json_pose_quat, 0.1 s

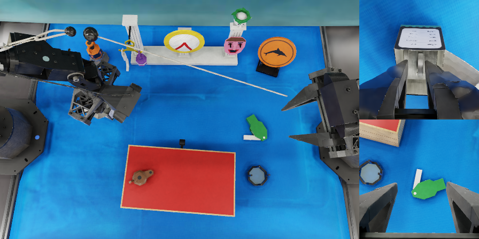R 4 -221 206, -1 57 -82, 98 18 11, 50. L 90 207 54, 0 0 -100, -91 41 0, 16. Camera -137 -2 687, 28 1 -96, 2 -100 -1
{"right": {"position": [0.004, -0.221, 0.206], "rotation": [0.192, -0.598, -0.743, -0.231], "gripper": 0.050}, "left": {"position": [0.090, 0.207, 0.054], "rotation": [0.002, -0.542, 0.840, -0.001], "gripper": 0.016}}

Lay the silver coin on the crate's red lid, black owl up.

{"right": {"position": [0.004, -0.220, 0.206], "rotation": [0.193, -0.597, -0.744, -0.230]}, "left": {"position": [0.090, 0.209, 0.053], "rotation": [0.003, -0.542, 0.840, 0.001], "gripper": 0.015}}
